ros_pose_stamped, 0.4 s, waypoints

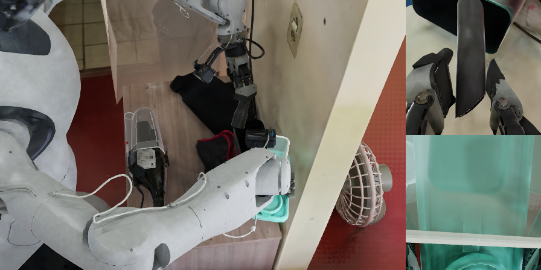R 540 -184 262, 25 42 -87, 95 -26 15, 110. L 528 78 303, 11 -51 -85, -22 83 -52, 29. Camera 286 -775 1257, 10 61 -79, 99 -15 0
right_pose: {position: {x: 0.5401, y: -0.1839, z: 0.2624}, orientation: {x: -0.755, y: -0.603, z: -0.239, w: 0.090}}
right_gripper: {position: 0.1099}
left_pose: {position: {x: 0.5279, y: 0.0784, z: 0.3032}, orientation: {x: -0.120, y: 0.955, z: -0.270, w: 0.026}}
left_gripper: {position: 0.0294}

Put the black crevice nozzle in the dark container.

right_pose: {position: {x: 0.5401, y: -0.1839, z: 0.2624}, orientation: {x: -0.756, y: -0.603, z: -0.239, w: 0.090}}
right_gripper: {position: 0.0697}
left_pose: {position: {x: 0.5413, y: 0.0348, z: 0.3035}, orientation: {x: -0.053, y: 0.987, z: -0.132, w: 0.075}}
left_gripper: {position: 0.0000}
